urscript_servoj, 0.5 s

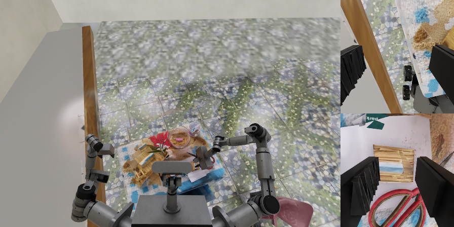R joints 54 59 -50 -86 107 28 -37, 362 -174 81, 2 32 -95, 96 26 10, 40. L joints 1 61 -89 -112 -38 147 -42, 362 449 215, 4 -1 -100, 3 -100 1, 72. Camera -89 -5 1411, 56 2 -83, 1 -100 -1
servoj([0.9504, 1.0309, -0.8800, -1.5094, 1.8640, 0.4884, -0.6425]) # right
rq_move(113) # right
servoj([0.0220, 1.0609, -1.5607, -1.9592, -0.6642, 2.5665, -0.7338]) # left
rq_move(1) # left

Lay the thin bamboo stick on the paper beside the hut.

servoj([0.8828, 1.1239, -0.7531, -1.3567, 1.7993, 0.6215, -0.7381]) # right
rq_move(114) # right
